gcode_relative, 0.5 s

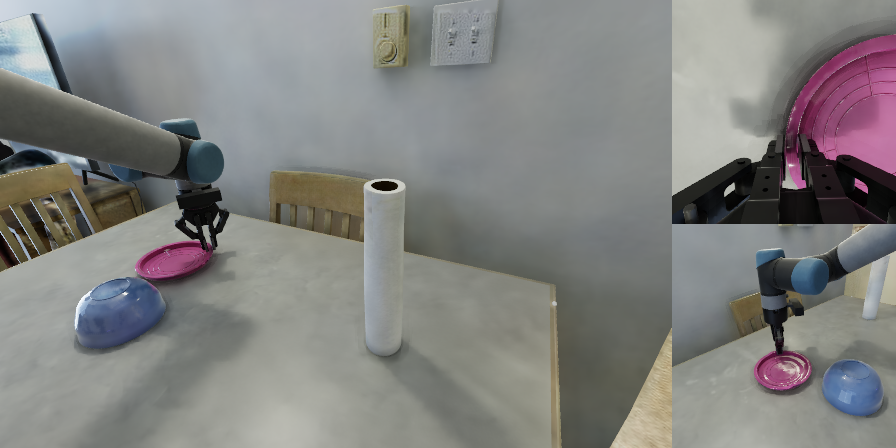R 762 189 34, -1 0 -100, -85 53 0, 11. Camera 295 -477 425, 77 47 -43, 49 -87 -6

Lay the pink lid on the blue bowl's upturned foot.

G91 G1 X-0.5 Y0.3 Z29.1 A-0.1 B-0.1 C0.0 S0.3
